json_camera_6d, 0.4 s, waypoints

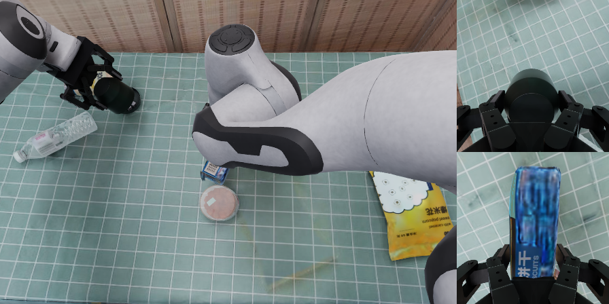R 9 -37 800, 1 40 92, 91 38 -18, 58. L -279 -143 794, 43 33 84, -40 90 -15, 68. Camera 850, -3 -37 -93
{"right": {"position": [0.009, -0.037, 0.800], "rotation": [0.419, -0.835, 0.357, 0.908, 0.379, -0.179], "gripper": 0.058}, "left": {"position": [-0.279, -0.143, 0.794], "rotation": [0.806, 0.270, -0.527, -0.402, 0.903, -0.152], "gripper": 0.068}}

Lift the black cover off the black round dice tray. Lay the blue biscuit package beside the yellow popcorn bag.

{"right": {"position": [0.129, 0.035, 0.764], "rotation": [0.409, -0.850, 0.331, 0.912, 0.372, -0.174], "gripper": 0.017}, "left": {"position": [-0.251, -0.075, 0.742], "rotation": [0.495, 0.172, -0.852, -0.235, 0.970, 0.059], "gripper": 0.028}}
